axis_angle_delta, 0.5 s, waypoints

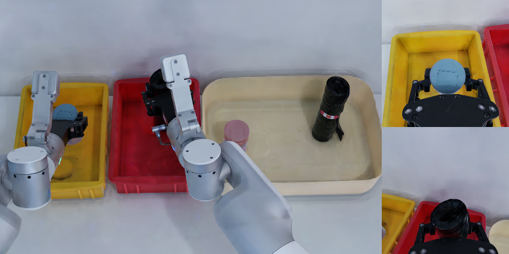R 744 41 159, 89 31 -34, 33 -94 0, 43. L 706 233 103, 82 0 -57, 0 -100 0, 49. Camera 96 -25 1039, 54 1 -84, 2 -100 0

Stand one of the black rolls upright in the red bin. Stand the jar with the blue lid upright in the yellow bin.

right position: 0.1 0.3 -0.4; rotation: 0.09 0.01 1.00 0.6; gripper: 0.0
left position: 0.3 0.1 -0.5; rotation: 0.43 0.13 0.89 0.6; gripper: 0.5
